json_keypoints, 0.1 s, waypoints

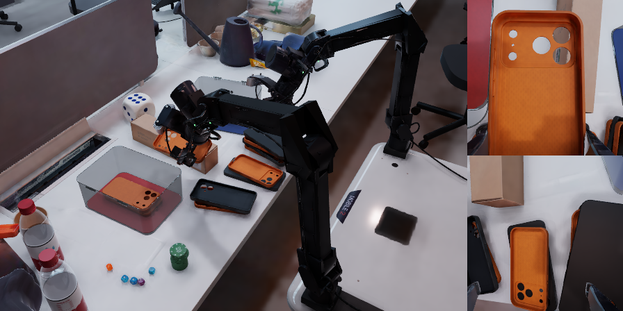R 336 -50 146, 38 31 -87, -7 -93 -36, 88. L 437 163 156, 50 -30 -81, 6 -92 38, 74. Camera -120 866 853, 40 -66 -63, -85 -52 0
{"right": {"points": [289.8, -86.2, 251.1, 339.6, 0.7, 165.8, 332.1, -99.7, 127.2]}, "left": {"points": [377.5, 199.2, 253.6, 439.9, 119.5, 173.7, 434.5, 206.8, 138.1]}}

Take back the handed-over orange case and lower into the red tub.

{"right": {"points": [245.2, -72.9, 218.9, 316.3, -20.7, 121.0, 294.1, -126.3, 108.9]}, "left": {"points": [412.0, 239.5, 248.0, 473.3, 172.6, 159.4, 469.2, 250.6, 135.4]}}
